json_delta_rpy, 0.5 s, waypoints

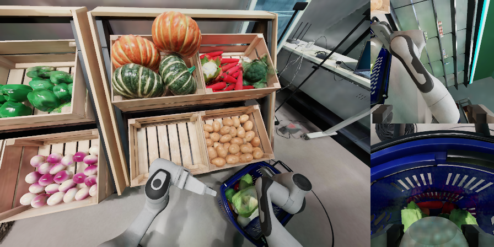R 741 -348 364, 24 -11 -96, -58 -82 -5, 59. L 470 37 624, 5 -100 0, -27 -1 96, 77. Camera 357 120 1160, 58 25 -78, 43 -90 2

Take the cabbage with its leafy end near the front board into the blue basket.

{"right": {"position": {"x": 0.5, "y": -11.4, "z": -56.4}, "rotation": {"roll": -2.6, "pitch": 1.1, "yaw": -2.0}, "grip": 0.23}, "left": {"position": {"x": 0.2, "y": 0.6, "z": 0.2}, "rotation": {"roll": 0.2, "pitch": 0.1, "yaw": 0.4}, "grip": 1.00}}
